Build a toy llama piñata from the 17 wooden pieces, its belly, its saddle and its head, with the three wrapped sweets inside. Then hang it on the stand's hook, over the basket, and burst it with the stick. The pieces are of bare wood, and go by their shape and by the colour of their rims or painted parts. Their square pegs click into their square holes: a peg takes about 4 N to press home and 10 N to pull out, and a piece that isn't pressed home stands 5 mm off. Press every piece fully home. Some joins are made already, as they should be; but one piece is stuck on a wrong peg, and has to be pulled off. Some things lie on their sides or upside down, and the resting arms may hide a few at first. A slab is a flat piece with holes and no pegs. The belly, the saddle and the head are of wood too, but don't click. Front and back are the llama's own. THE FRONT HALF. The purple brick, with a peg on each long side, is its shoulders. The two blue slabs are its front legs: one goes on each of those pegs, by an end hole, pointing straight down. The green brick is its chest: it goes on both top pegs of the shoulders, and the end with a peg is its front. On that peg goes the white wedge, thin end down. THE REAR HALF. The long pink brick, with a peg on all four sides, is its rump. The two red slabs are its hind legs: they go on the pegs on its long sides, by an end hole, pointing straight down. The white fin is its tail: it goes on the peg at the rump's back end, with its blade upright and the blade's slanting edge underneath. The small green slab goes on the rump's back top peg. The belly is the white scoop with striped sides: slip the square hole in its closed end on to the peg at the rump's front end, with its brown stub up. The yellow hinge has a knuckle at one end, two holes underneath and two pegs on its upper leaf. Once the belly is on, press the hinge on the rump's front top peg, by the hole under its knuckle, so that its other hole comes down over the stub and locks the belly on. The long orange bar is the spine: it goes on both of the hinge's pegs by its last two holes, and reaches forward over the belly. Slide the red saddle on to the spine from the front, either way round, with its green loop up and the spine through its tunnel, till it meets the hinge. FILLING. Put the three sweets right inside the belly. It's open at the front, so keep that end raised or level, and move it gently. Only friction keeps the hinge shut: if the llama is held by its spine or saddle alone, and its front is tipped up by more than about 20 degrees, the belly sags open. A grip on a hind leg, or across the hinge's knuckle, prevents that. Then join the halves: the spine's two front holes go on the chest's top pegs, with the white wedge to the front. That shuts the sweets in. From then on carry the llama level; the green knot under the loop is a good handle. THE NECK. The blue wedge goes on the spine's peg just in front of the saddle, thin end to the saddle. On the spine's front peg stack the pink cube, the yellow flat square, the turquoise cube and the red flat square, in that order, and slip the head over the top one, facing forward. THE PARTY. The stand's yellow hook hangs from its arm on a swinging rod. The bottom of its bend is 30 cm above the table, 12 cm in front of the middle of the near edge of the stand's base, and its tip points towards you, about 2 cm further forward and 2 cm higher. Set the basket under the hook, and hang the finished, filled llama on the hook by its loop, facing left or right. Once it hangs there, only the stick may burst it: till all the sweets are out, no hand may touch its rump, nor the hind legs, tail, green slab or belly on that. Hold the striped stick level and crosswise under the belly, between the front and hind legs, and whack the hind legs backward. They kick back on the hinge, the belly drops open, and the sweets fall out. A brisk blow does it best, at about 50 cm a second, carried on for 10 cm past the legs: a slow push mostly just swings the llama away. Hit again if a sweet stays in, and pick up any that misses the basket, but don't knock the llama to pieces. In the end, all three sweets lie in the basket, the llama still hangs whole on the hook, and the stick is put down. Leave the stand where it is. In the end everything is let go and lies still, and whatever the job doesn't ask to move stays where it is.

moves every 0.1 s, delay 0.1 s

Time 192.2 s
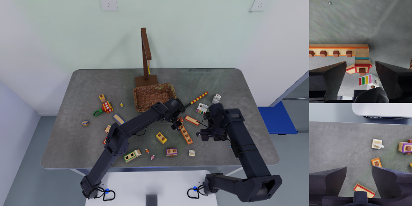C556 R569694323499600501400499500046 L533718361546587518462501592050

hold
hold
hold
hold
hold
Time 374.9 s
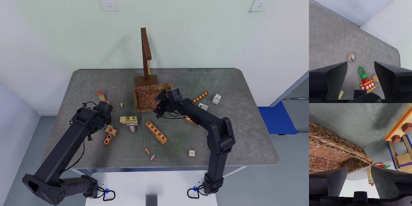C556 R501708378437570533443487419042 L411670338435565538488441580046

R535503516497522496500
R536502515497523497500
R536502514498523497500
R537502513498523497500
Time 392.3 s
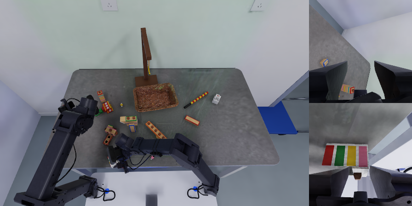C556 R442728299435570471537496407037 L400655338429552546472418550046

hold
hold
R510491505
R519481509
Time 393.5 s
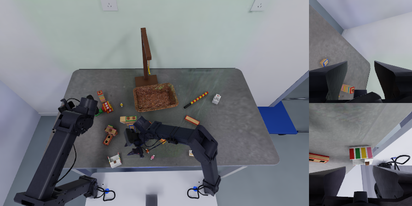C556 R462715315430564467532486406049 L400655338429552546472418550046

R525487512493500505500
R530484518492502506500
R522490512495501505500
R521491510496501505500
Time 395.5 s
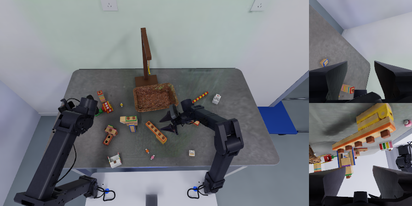C556 R510708349410542488504481402049 L400655338429552546472418550046

R527503509501506501500
R535504514502509501500
R523502509501505501500
R522503507501505500500
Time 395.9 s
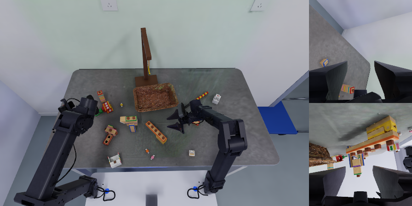C556 R520710354409542498494482402049 L400655338429552546472418550046

R528505508502507500500
R536507510502509500500
R524504507502505500500
R523505504502505499500
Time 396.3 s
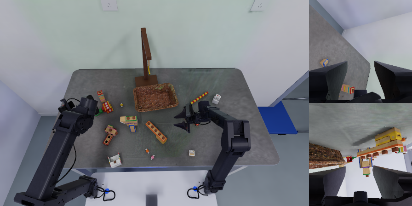C556 R531712358410542508485484402049 L400655338429552546472418550046

R528507504502507499500
R537509507502509498500
R525505505502506498500
R524506501501505498500
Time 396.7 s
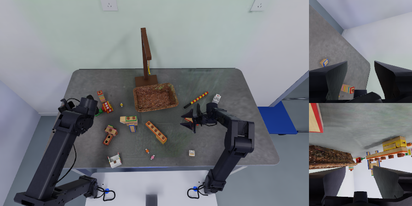C556 R543715361412543519474488404049 L400655338429552546472418550046

R530509500501507498500
R538510501501509497500
R525507500501506498500
R524507498501505498500
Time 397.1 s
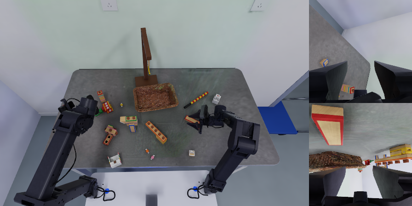C556 R554718362415545528464491407049 L400655338429552546472418550046

R529509496501507498500
R533510496500508497500
R525508497500506498500
R517509498500505498500
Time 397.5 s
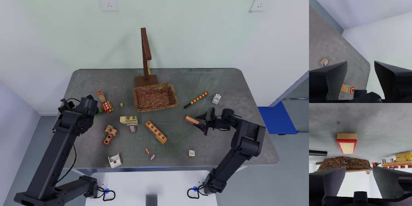C556 R564720361419546536456493410049 L400655338429552546472418550046

R514510498500504498500
R512510499500504498500
R511508499500504499500
R508507498499503499500
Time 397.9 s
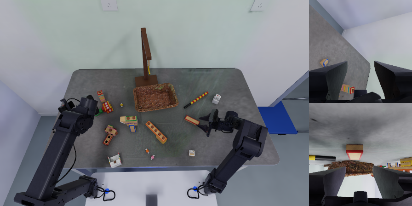C556 R569724361422548541451496413049 L400655338429552546472418550046

R507506498499503499500
R506506498
R507505499499502500500
R507505498499503500500
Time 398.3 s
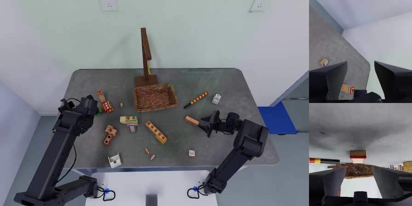C556 R572726361424549544448496414049 L400655338429552546472418550046

R505503499
R502502498
hold
R500501498
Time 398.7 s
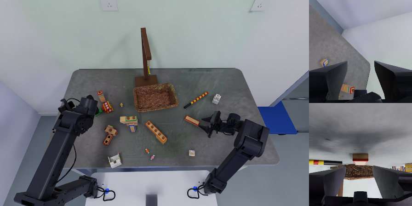C556 R573727362425549545447497416049 L400655338429552546472418550046

hold
R500501498
R500501498
R500501498
R500501498
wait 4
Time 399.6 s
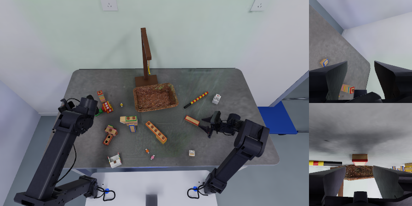C556 R573727361425549545446496416049 L400655338429552546472418550046

R496502502
R492505504
R490506506
R492505507
R494503506
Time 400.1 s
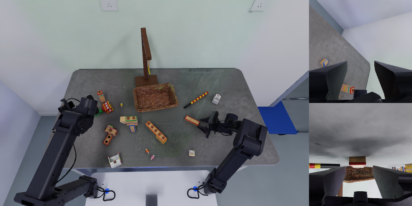C556 R570729362425549544447495416049 L400655338429552546472418550046

R495503505
R494503505
R495503505
R496502504
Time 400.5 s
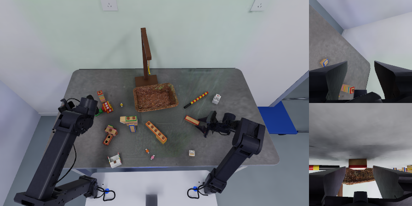C556 R568730363425549545446495416049 L400655338429552546472418550046

R496502504
R498501503501500499460
R499500502501500499460
R499499501501500500466
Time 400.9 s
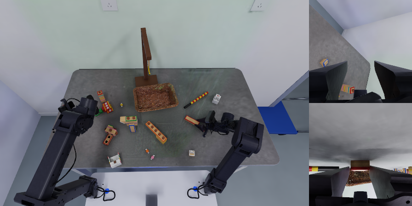C556 R567731364425549545446495416033 L400655338429552546472418550046

R500499501501500500470
R500499501501500500470
R499499501501500500470
hold
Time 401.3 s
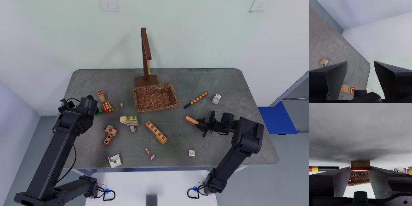C556 R567731364425549545446495416031 L400655338429552546472418550046

hold
hold
hold
L506507504500503497500
L513513508501505493500
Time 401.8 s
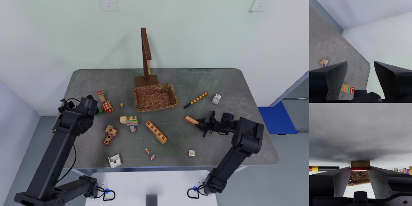C556 R567731364425549545446495416031 L400655338429553547472418550046

L523520512502508487500
L528523514503510484500
R499487501 L532524514504510483500
R498474502500499499490 L534524514504511482500
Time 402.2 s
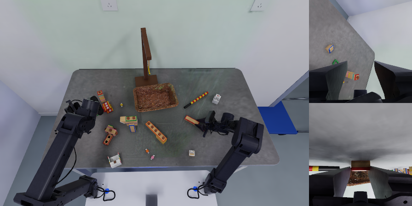C556 R567730364426549546446496416031 L407662341442561554465421551046

R498479502 L523515509502507488500
R489482504500495499490 L520511507502506490500
R479481505500492498490 L522512507502507489500
R475476507502491498490 L525514507502508488500
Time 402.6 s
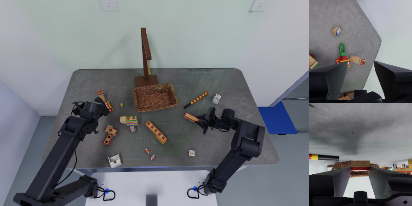C556 R563721366424550542451497413031 L416668345458567562458426552046

R474478507503491497490 L526512506502508488500
R472481506502490497490 L526512506502508488500
R469481506502489497490 L527512506502509488500
R481488503502493498490 L519507504501506492500
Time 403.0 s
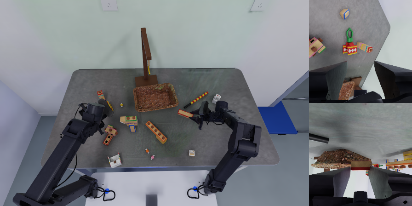C556 R553714369421551534461502408031 L423672346472570566453430554046

R481489501502493498490 L519506503501506492500
R476485501502492497490 L522508502501507490500
R467479502504489497490 L527510503501509488500
R480487501502493498490 L519506502501506492500
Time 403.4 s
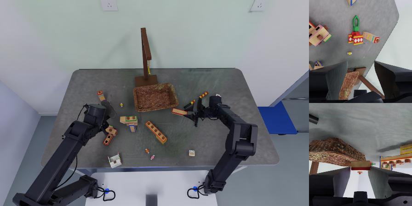C556 R543708369419552527472506404031 L429675347484571569451434557046

R481489498502493498490 L519505501501506492500
R476487497503492497490 L522506500501507490500
R466483496504489497490 L528508500500509488500
R479488498503493498490 L520505501500507492500
